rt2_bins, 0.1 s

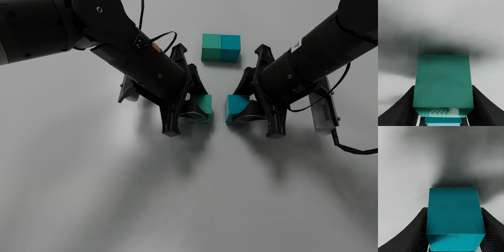R 363 -119 309, 50 45 -74, -84 4 -54, 40. L 363 -43 316, 41 -59 -70, 84 -7 54, 40. Camera 22 -26 495, 84 1 -55, 0 -100 -2

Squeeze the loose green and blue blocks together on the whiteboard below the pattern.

0 128 128 128 128 128 128 255 128 128 128 128 128 128 255
